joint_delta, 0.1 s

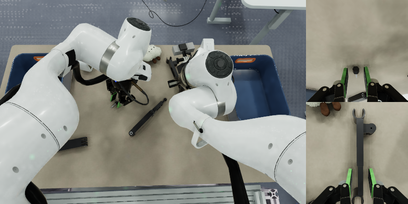R joints 39 26 -16 -114 12 158 1, 633 -137 22, 35 10 -93, 29 -96 0, 35. L joints -33 42 5 -75 4 92 18, 549 123 19, -29 30 -91, -72 -70 -1, 35. Camera 300 3 717, 33 -4 -94, -2 -100 3

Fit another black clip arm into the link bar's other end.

R498504502502502502499465 L502499499494498507502465
